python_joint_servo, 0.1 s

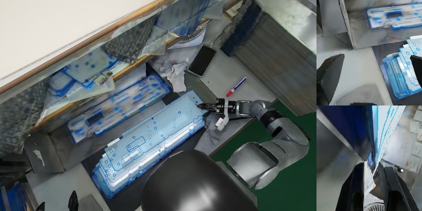R joints 13 -54 -7 15 -87 -42 -41, 196 -256 47, 70 59 -40, 15 43 89, 15. L joints -5 49 54 -41 1 86 -83, 217 286 180, 75 -30 -59, -33 -94 6, 82. Camera 118 19 718, 26 -20 -94, -62 -79 0
right.servo_j([0.222, -0.948, -0.115, 0.261, -1.512, -0.725, -0.719])
right.gripper.move(0.015)
left.servo_j([-0.084, 0.851, 0.946, -0.723, 0.016, 1.504, -1.455])
left.gripper.move(0.082)

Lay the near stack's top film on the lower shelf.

right.servo_j([0.179, -0.960, -0.092, 0.353, -1.511, -0.783, -0.870])
right.gripper.move(0.013)
